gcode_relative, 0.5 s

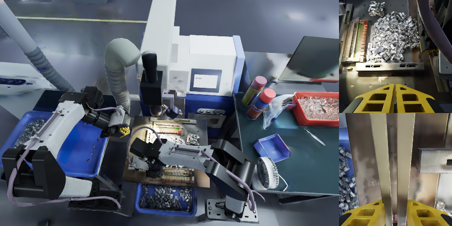R 131 49 78, 0 13 -99, 100 1 0, 19. L 235 162 227, -1 -72 -69, -100 -1 2, 0. Camera -85 -30 872, 55 3 -84, 7 -100 1

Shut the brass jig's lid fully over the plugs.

T1 G91 G1 X-1.4 Y-8.8 Z9.1 A19.2 B0.4 C-0.2 S7.1
